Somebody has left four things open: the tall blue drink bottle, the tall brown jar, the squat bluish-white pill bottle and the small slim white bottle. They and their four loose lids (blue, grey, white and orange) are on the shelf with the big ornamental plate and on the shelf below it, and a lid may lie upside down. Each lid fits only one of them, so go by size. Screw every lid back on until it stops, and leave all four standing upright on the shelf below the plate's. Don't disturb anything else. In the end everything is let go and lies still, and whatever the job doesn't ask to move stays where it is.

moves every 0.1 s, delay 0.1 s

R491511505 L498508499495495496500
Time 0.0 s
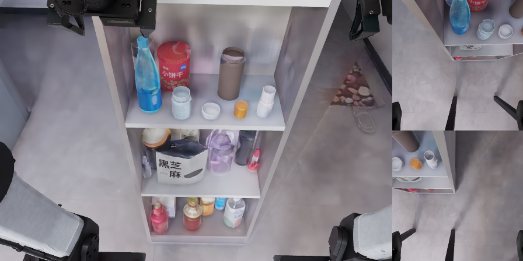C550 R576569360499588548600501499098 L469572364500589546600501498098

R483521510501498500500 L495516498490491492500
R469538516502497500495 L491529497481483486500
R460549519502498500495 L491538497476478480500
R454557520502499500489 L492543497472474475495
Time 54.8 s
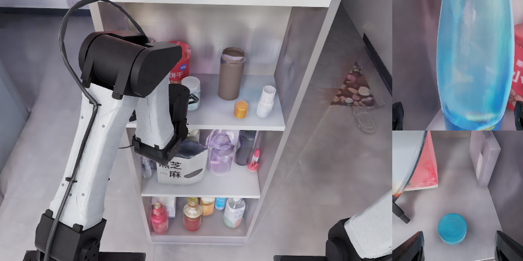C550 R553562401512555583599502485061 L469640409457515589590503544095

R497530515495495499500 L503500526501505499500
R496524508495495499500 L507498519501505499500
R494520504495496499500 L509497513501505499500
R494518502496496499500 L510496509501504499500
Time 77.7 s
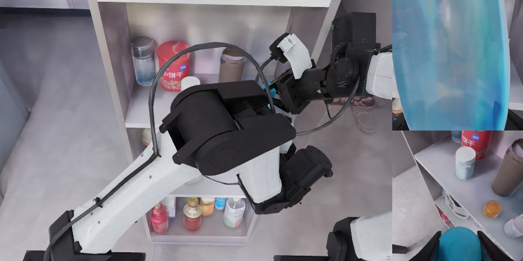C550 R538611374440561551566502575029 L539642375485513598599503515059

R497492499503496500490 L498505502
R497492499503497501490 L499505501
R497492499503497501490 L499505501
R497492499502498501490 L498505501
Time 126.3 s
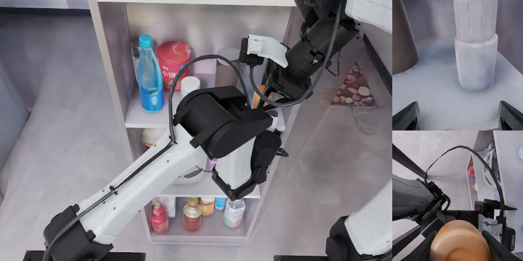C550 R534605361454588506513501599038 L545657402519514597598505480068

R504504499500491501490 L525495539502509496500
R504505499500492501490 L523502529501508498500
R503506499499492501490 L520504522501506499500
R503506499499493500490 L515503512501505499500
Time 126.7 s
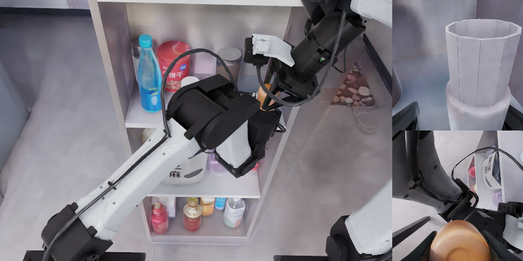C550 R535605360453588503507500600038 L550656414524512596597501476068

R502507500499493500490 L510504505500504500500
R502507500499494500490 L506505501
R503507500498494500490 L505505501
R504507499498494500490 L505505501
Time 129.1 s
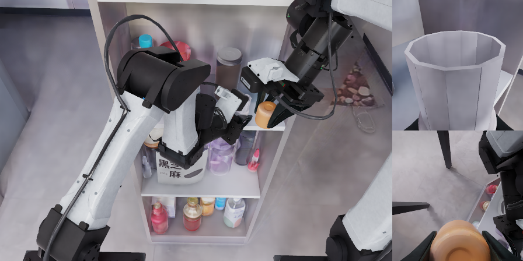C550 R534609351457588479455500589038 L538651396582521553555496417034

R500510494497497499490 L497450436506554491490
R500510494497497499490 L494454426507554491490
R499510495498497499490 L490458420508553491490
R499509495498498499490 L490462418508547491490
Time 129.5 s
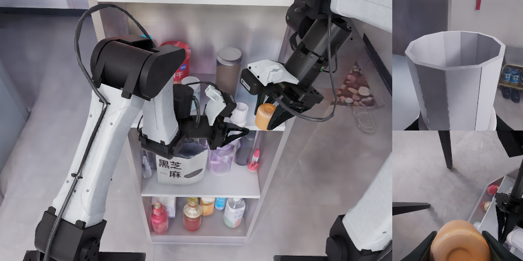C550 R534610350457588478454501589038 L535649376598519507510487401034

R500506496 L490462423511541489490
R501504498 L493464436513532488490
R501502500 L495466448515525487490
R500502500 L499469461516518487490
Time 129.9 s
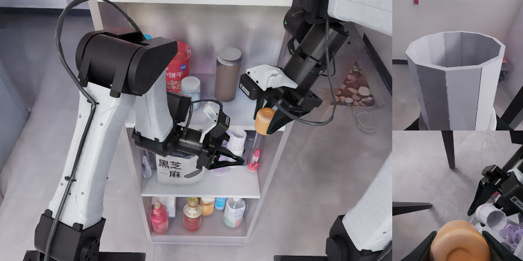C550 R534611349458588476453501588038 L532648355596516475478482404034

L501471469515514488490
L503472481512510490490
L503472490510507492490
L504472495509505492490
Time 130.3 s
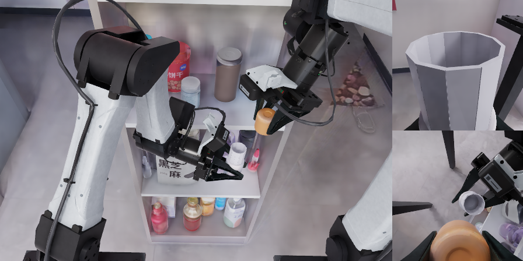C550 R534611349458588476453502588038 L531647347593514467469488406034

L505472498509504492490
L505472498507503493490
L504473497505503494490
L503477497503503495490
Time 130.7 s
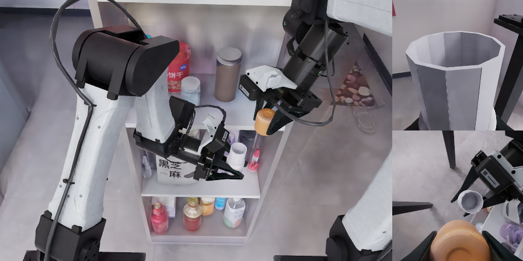C550 R534611349458588476453502588038 L532644347593512466467496406034

L502484499502502497490
L501492499
L501497500
hold
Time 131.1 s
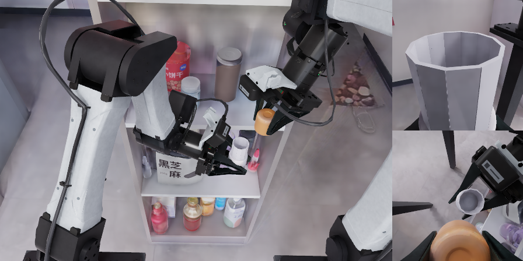C550 R534611349458588476453502588038 L533640347593510465465498406034

hold
hold
R498505500500501500490
R495511500500502500490
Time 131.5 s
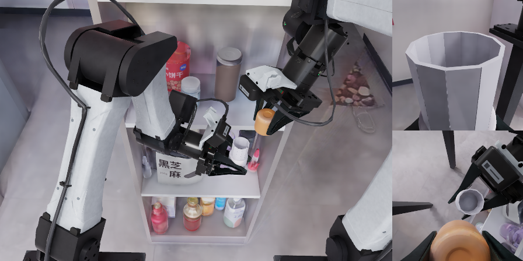C550 R533612349458588476453501588038 L533640347593510465465498406034

R494511499499506500490
R494507498498509500490
R495502499498512500490
R494499499499513501490
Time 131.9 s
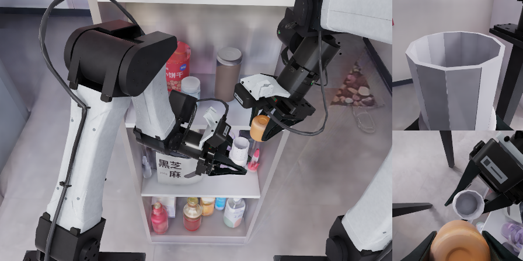C550 R532617349458588477458503591038 L533640347593510465465498406034

R494496499501514501490
R493494499501514502490
R492493499501513502490
R492494499500513502490
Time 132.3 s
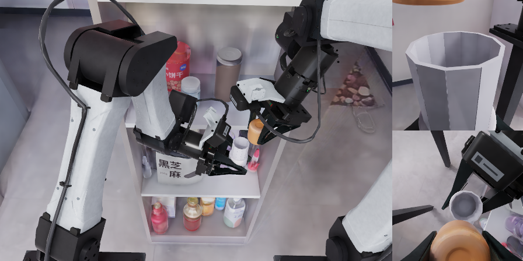C550 R531619350457589483469503595038 L533640347593510465465498406034

R489495499500512502490
R486495499500511503490
R483494498500508503490
R482494498500506503490
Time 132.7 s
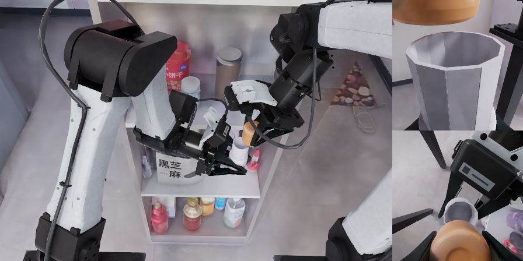C550 R527620349456589487477503597038 L533640347593510465465498406034

R488493499500504502490
R494493499500503502490
R497492500501503502490
R497492500502502503490
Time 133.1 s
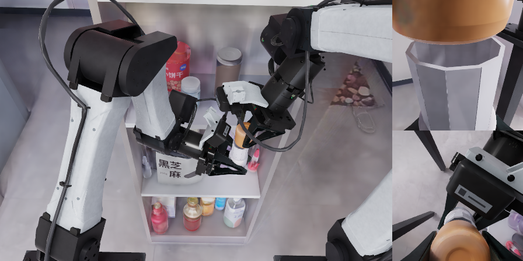C550 R525621349456589487479504598038 L533640347593510465465498406034

R497492500502502503490
R497492500502501503490
R498493500
R498495500
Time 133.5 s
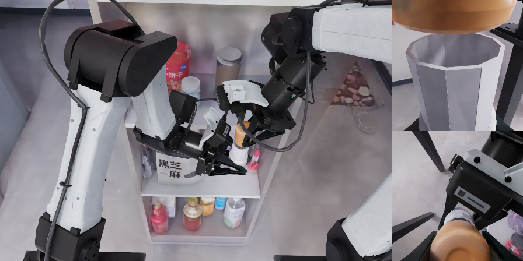C550 R525619349455588489480503598038 L533640347593510465465498406034

R499497500
hold
hold
R501503501
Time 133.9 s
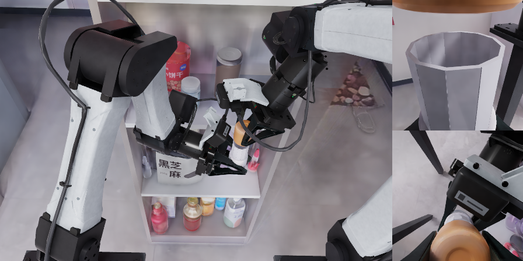C550 R524619349454588489480502598038 L533640347593510465465498406034

R501506501
R501506500
R501508499
R501509500
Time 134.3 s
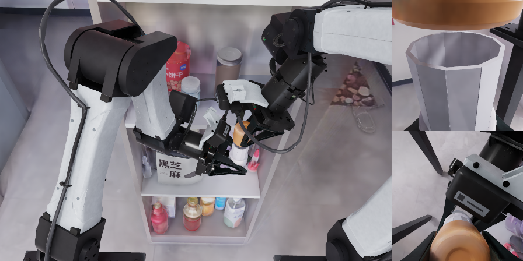C550 R524620349453588489480501598038 L533640347593510465465498406034

R501508500
R501509499
R501511499
R501510499
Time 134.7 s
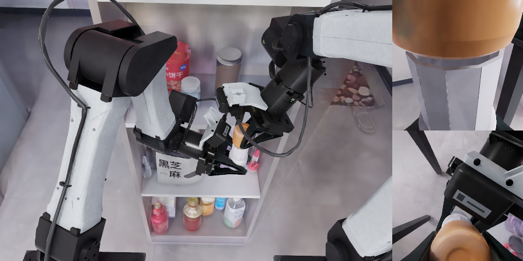C550 R524622349453588490480501598038 L533640347593511465465498406034

R502511500
R502512500
R502512499
R502513499498500498490
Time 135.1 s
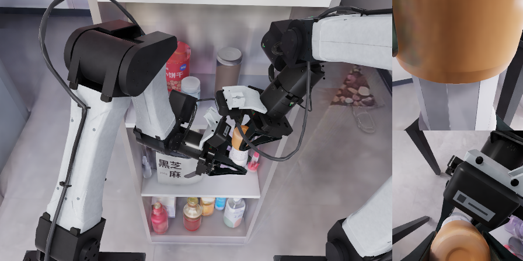C550 R524623349452587491480500598038 L533640347593511465465498406034

R502515500498500498490
R502514500497500498490
R503514500497500498490
R503515500498500498490
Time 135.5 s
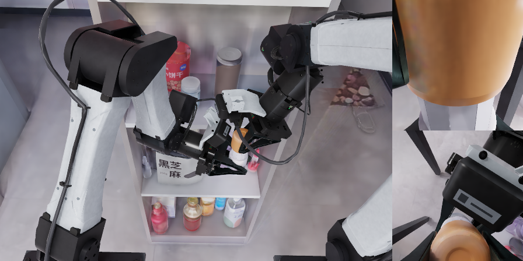C550 R524625349452587490480500598038 L533640347593511465465498406034

R502514500
R502514500498500498490
R502515500497500498490
R500500500500500500490
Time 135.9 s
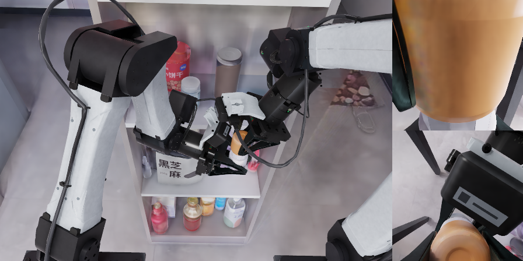C550 R524627349452588491481500598038 L533640347593511466466498406034

R500500500
L499499498
L499499499
R500504500499502499490
R501507500497503498490 L499499498
R501508500497504498490
R501510500498504498490
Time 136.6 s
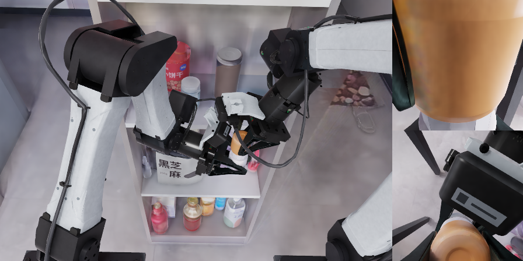C550 R524627349452587491483501599038 L533640347593511466466498406034

R502513500498505498490
R500500500500500500490 L500498499
R500500500500500500490 L501497498
L501497498
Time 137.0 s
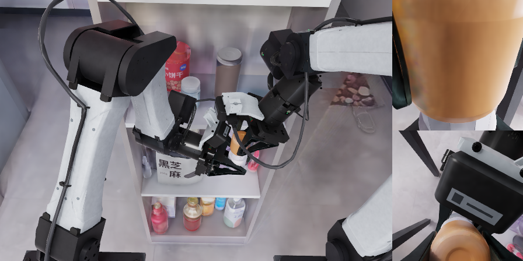C550 R524627349451587492486501599038 L532641347593511466466497406034

L501498499
R501501502
R501501502
R501501502
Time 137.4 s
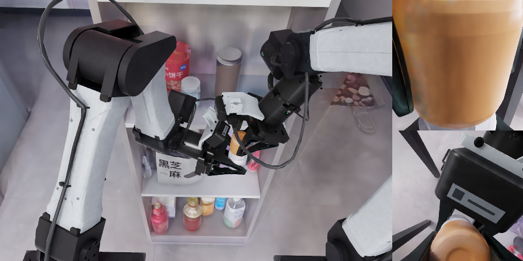C550 R523627349451587492486501599038 L532640347593510465465498406034

R501501502
R502513502500500497490
R503524502499500496490
R503523501499506496490
R503515502499513496490
R504512500498518496490 L501499498
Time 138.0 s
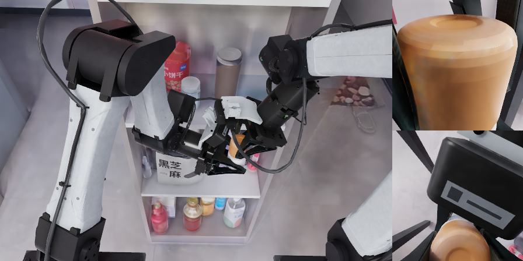C550 R523630350450587495491500600038 L532641348594512467467499406034

R504510499498521496490 L501498496498502499490
R504509499498523496490 L501497496498502499490
R503508499497523496490 L501497496498503499490
R504508499496531496490 L501497496498503499490
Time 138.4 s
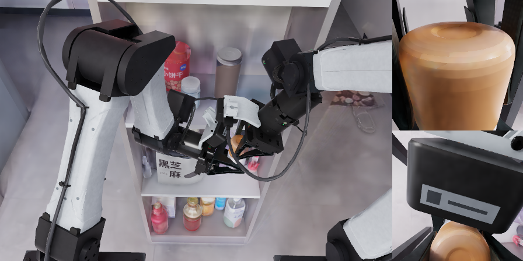C550 R523631350450586505511500599038 L532641348594512467467498406034

R505507500497538496490 L502497497
R506505502498543496490 L503496499
R507506503497546496490 L503496500
R508506503496548497490 L503497500
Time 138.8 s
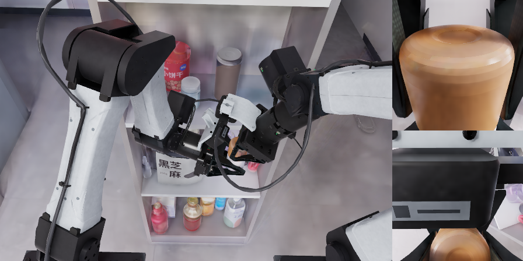C550 R523631350456587523546500589038 L532641347593511466466499406034

R508507503496550498490 L503497500
R508507503497537498490 L503498500
R508507503498524498490 L503498500
R508500502498514498530 L503498500
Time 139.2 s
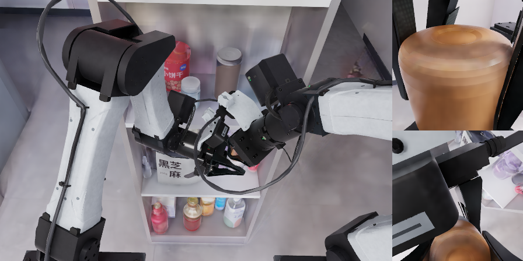C550 R524631351467588535574501567038 L532641347593511466466497406034

R506493501499508498530 L503498500
R505492501500505498519 L501498502
R501491504502503499500 L498499507
R500492505502503500500 L498500507
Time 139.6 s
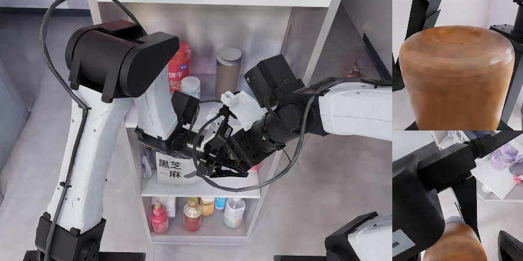C550 R525631350470589535577501564066 L534640345592510463463497407034

R499493505 L498501505
R499493505 L498501504
R499493505 L498501504
R500494504 L499501504
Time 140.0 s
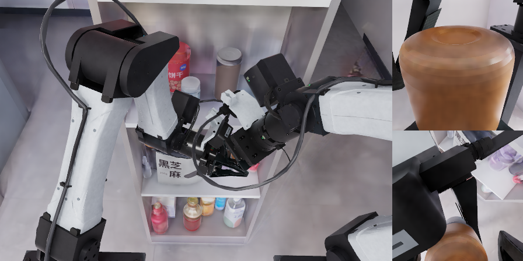C550 R525631351470589535578501563066 L533640345592510463463498407034

R500496502 L499501502
R500498501
hold
hold
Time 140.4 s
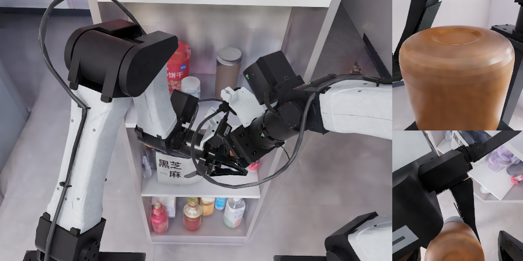C550 R525630351471589536579500562066 L533640346593510463463498407034

R500495500500499500483
R500495500500499500483
R499496501501499501492
hold
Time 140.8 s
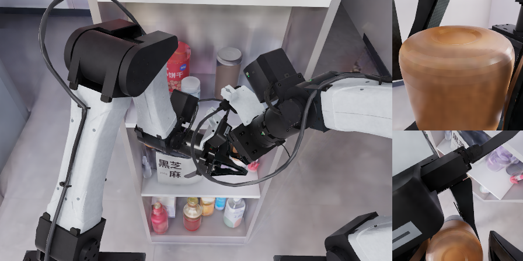C550 R525629351471589536579500562050 L533640346593510464464498407034

hold
hold
hold
hold
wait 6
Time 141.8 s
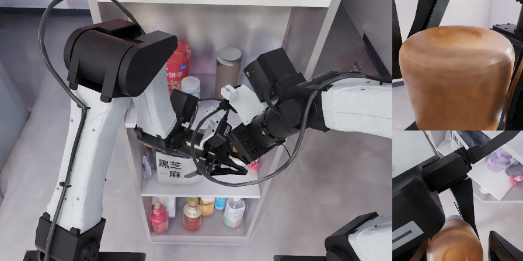C550 R525629351471588537578500562050 L533640346593510464464498407034

hold
hold
hold
hold
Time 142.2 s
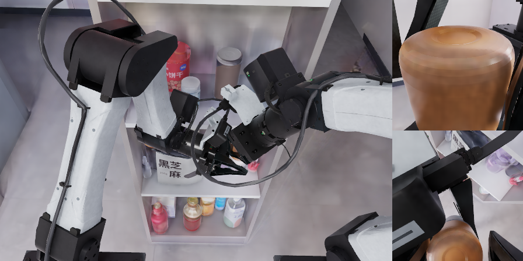C550 R525628351471588537578500563050 L533640346593510464464498407034

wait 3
R500503497499493500500
R500504495498485500500
R499504494498471500508
R499505494498459500508
R496504494498450500505
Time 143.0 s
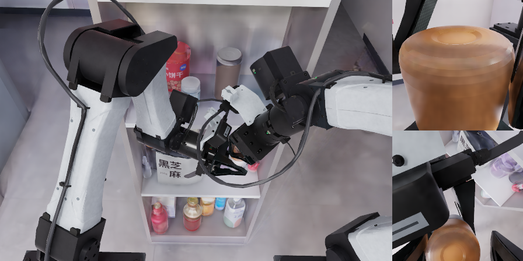C550 R526630350465589529565501576057 L533640346593511465465497406034

R492499496501445502500
R490495497502443503500
R491495497503442504500
R493496499504442505500
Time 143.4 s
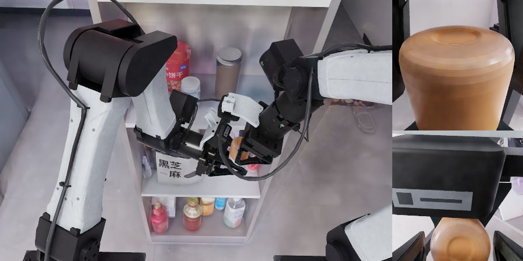C550 R525630348457590503519506598058 L533640346593511465465498406034

R495497500504443506500
R495497502505459506500
R496498503505475506500
R498498500502487504500
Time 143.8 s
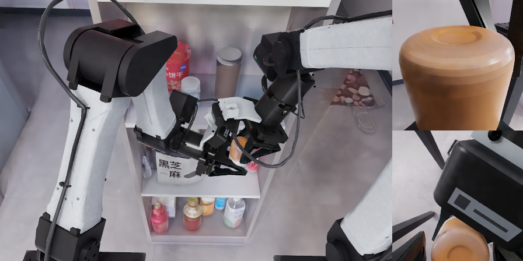C550 R524629349457589487474502597058 L533640346593511465465498406034

R499499499499494503500
R500500499498497502500
R500501499497499502500
hold
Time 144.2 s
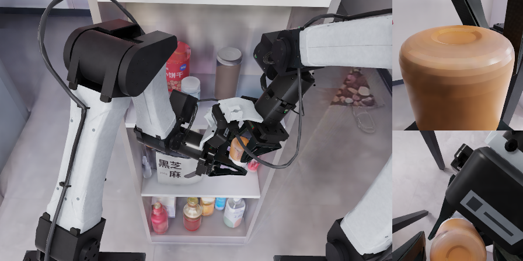C550 R524629349456588485469501595058 L533640346593511464465498407034

hold
hold
hold
hold
